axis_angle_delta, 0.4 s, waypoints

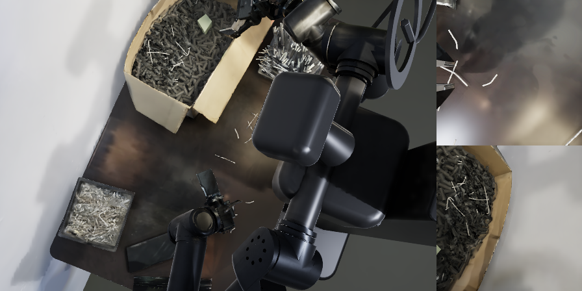R 355 -325 266, 79 23 -58, 26 -97 -2, 107. L 147 190 43, 0 0 -100, -73 -69 0, 21. Camera 151 194 1356, 6 -15 -99, -93 -38 0

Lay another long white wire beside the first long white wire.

left position: -0.7 2.3 -0.7; rotation: 0.00 0.00 -1.00 18.0; gripper: 2.2
